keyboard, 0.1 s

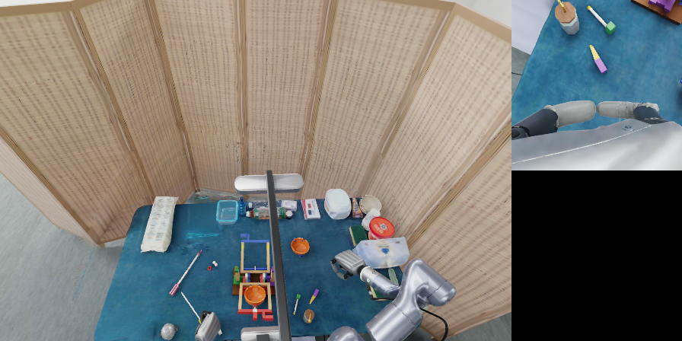R 342 1072 441, -38 91 -20, -46 0 89, 1, tips -8 104 106, -23 118 131, -28 81 85, -45 83 78, -63 85 73. L -211 1190 284, -43 82 37, 71 6 70, 14, tips -6 95 115, 14 114 144, 16 84 79, 34 90 74, 51 88 66. Camera 1247, 0 72 69, 100 0 0

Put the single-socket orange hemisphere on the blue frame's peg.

R> x1 L> a1 r1 w9 i1 e3 j3 x14
